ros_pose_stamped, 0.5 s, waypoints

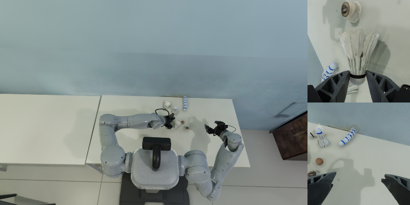R 362 -415 133, 76 28 -58, 36 -93 2, 79. L 423 -141 50, 40 -59 -70, -40 57 -72, 23. Camera -156 17 1245, 52 1 -85, 5 -100 2
right_pose: {position: {x: 0.3616, y: -0.4154, z: 0.1332}, orientation: {x: -0.873, y: -0.167, z: -0.451, w: 0.075}}
right_gripper: {position: 0.0788}
left_pose: {position: {x: 0.4225, y: -0.1408, z: 0.0496}, orientation: {x: -0.273, y: 0.880, z: -0.373, w: 0.112}}
left_gripper: {position: 0.0234}

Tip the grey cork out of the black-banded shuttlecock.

left_pose: {position: {x: 0.4067, y: -0.1474, z: 0.0614}, orientation: {x: -0.182, y: 0.858, z: -0.404, w: 0.258}}
left_gripper: {position: 0.0123}
